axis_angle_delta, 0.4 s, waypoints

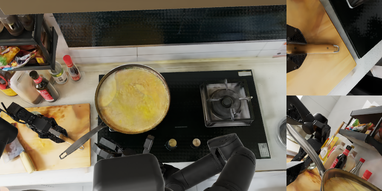R 270 125 170, 51 86 4, 47 -24 -85, 74. L 330 301 32, -26 -51 -82, -85 52 -6, 21. Camera 36 -35 1211, 38 -3 -93, -5 -100 1

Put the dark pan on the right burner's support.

right position: 2.2 3.4 -0.5; rotation: -0.02 0.51 -0.86 0.1; gripper: 7.4
left position: -0.2 0.2 -0.2; rotation: 0.52 0.85 -0.07 0.5; gripper: 5.4
